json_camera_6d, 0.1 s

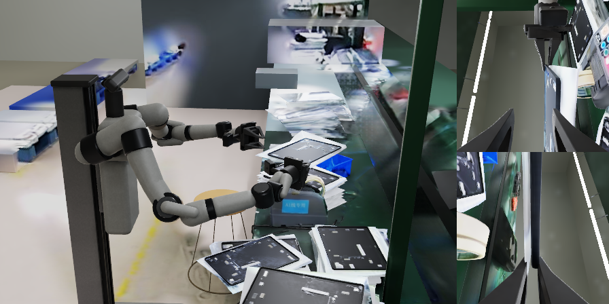R 261 46 1736, 64 -26 72, 0 -94 -34, 9. L 120 -35 1871, 55 29 -78, 0 94 34, 35. Base. Camera 861, 0 -94 -34
{"right": {"position": [0.261, 0.046, 1.736], "rotation": [-0.769, -0.215, 0.602, -0.002, -0.941, -0.339], "gripper": 0.009}, "left": {"position": [0.120, -0.035, 1.871], "rotation": [-0.832, 0.189, -0.521, -0.002, 0.939, 0.344], "gripper": 0.035}, "base": [0.000, 0.000, 0.000]}

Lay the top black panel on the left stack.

{"right": {"position": [0.261, 0.046, 1.736], "rotation": [-0.769, -0.215, 0.602, -0.002, -0.941, -0.339], "gripper": 0.000}, "left": {"position": [0.121, -0.026, 1.870], "rotation": [-0.834, 0.179, -0.522, -0.011, 0.940, 0.340], "gripper": 0.035}, "base": [0.000, 0.000, 0.000]}
